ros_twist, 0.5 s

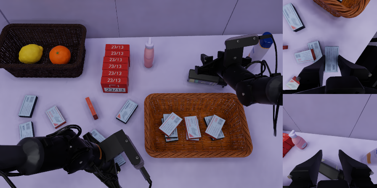R 467 -245 117, 84 19 -52, 21 -98 -2, 50. L 158 63 46, 12 -18 -98, -85 -53 0, 35. Camera 32 -19 685, 47 -1 -88, -1 -100 0

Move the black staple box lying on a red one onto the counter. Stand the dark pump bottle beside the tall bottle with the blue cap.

right_twist: {linear: {x: -0.018, y: -0.017, z: -0.006}, angular: {x: 0.32, y: 0.32, z: -0.35}}
right_gripper: {position: 0.050}
left_twist: {linear: {x: -0.019, y: -0.058, z: -0.038}, angular: {x: 0.03, y: 0.03, z: 0.03}}
left_gripper: {position: 0.033}
